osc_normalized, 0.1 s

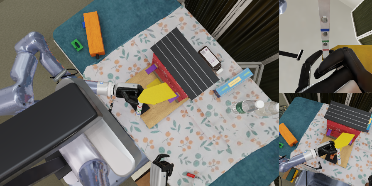R 259 -272 190, 72 9 -69, 24 90 36, 34, tips -36 66 129, -36 122 136, -33 84 80, -50 84 71, -68 90 65. L 303 -11 280, 9 -64 76, 91 -26 -33, 13, tips 45 73 127, 49 111 133, 39 83 80, 54 85 69, 70 91 59. Camera 247 -77 1108, 10 12 -99, 78 -62 0

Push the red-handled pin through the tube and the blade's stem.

[0.007, -0.036, -0.036, -0.008, 0.019, -0.045, 0.19, 0.000, 0.000, 0.000, 0.000, 0.000, 0.000, 0.000, 0.000, 0.000, 0.000, 0.000, 0.000, 0.000, 0.000, 0.000, -0.001, 0.010, -0.006, 0.031, -0.026, 0.017, 1.00, 0.000, 0.000, 0.000, 0.000, 0.000, 0.000, 0.000, 0.000, 0.000, 0.000, 0.000, 0.000, 0.000, 0.000, 0.000]
